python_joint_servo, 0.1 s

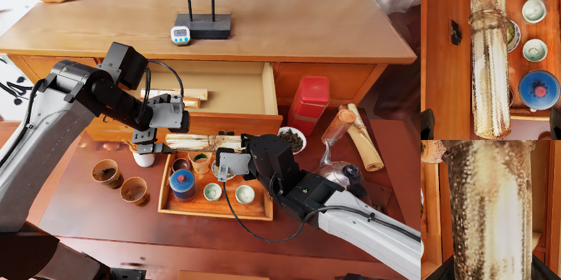R joints 45 79 55 -7 20 -68, 337 -56 198, 81 33 -48, 51 1 86, 48. L joints -20 96 108 -79 22 70, 322 127 263, 22 -47 -86, -97 1 -25, 91. Camera 13 -1 698, 56 6 -83, 6 -100 -3
right.servo_j([0.783, 1.384, 0.967, -0.125, 0.346, -1.186])
right.gripper.move(0.048)
left.servo_j([-0.346, 1.679, 1.891, -1.381, 0.377, 1.216])
left.gripper.move(0.091)

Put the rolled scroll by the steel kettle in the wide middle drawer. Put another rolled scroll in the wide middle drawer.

right.gripper.move(0.038)
left.servo_j([-0.380, 1.684, 1.841, -1.319, 0.366, 1.183])
left.gripper.move(0.092)
